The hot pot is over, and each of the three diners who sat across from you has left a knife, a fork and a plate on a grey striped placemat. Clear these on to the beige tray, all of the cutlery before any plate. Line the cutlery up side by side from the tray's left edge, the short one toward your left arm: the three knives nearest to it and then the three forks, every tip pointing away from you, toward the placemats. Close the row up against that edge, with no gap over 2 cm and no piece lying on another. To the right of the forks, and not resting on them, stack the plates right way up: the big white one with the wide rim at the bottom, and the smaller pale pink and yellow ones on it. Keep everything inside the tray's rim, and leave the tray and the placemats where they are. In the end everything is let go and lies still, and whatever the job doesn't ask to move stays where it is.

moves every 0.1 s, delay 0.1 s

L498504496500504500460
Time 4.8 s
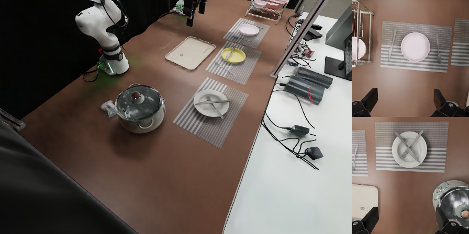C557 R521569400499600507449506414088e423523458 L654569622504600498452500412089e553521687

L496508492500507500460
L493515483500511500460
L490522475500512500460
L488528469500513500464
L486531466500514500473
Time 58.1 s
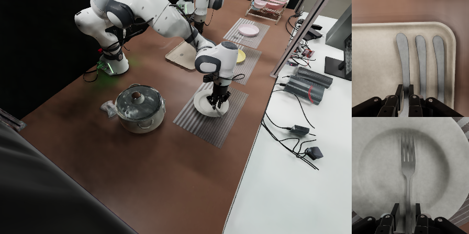C557 R562677380505599484594500533028e456564428 L545683551498600503561499579014e573552646

R502508499 L502511497497501499490
R502506499 L501508496497501499490
R502503498 L501506496497501498490
R502502498 L501505496498501498490
R502502498 L501504496498501498490
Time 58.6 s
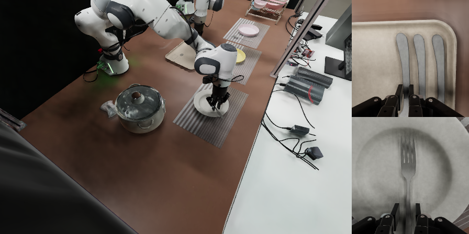C557 R561679380505599484594500533028e456565427 L545685551498600503561499579014e574553646

R502502498 L501504496498501498490
R502502498 L500504496
R501502498 L500502498
R501501498
hold
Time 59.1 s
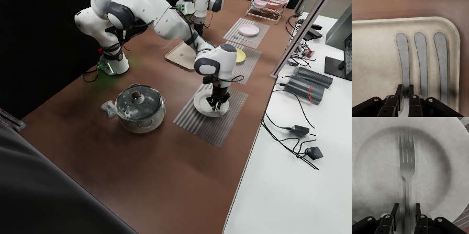C557 R562680380506599484594500533028e456565427 L545686551499600501563500578014e573553645

L502498500
L502498500
L502498500
L501498500
L501498500
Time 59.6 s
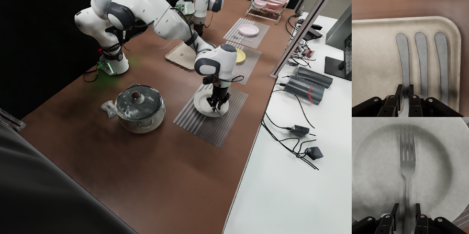C557 R562680379506598483594500534028e456565427 L545686551499600501562500578014e573553645

L501498500
L501498500
hold
hold
hold
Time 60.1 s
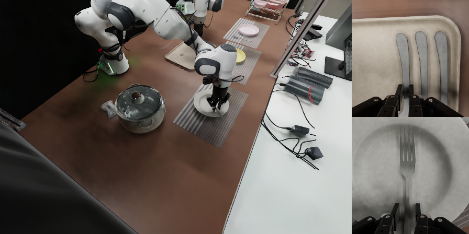C557 R562680379506598483594500534028e456565427 L545685550500600500562500578014e573553645

hold
hold
R500500501500501500472 L500501501500500500514
R500500501500500500472
R499500501500500500474 L500500501
R499500500500500500484 L500500501500500500496
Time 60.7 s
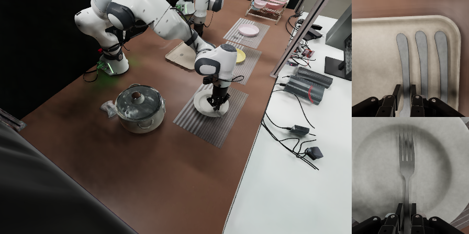C557 R562680379506598483594500533008e456565427 L545685550500600500562500578028e573552645

R499500500500500500492 L500497501500500500490
R499500500500500500492 L500495501500500500492
R499498500500500500492 L500489501
R499496500 L499485502
R499489500 L498479503
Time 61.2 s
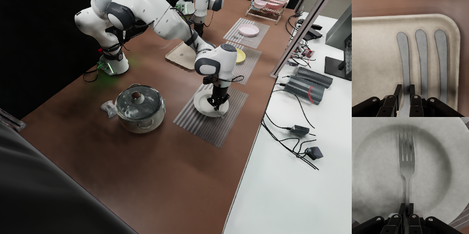C557 R562680379506598483594500533008e456565427 L546684550500600500562500578018e572552646

R499482500 L498474505501499501500
R499470501500502500492 L503472508502498502500
R497460503500503500492 L507472511503497502500
R493461517501508501492 L514476513503498503500
R488465531502513502492 L518480515503498503500
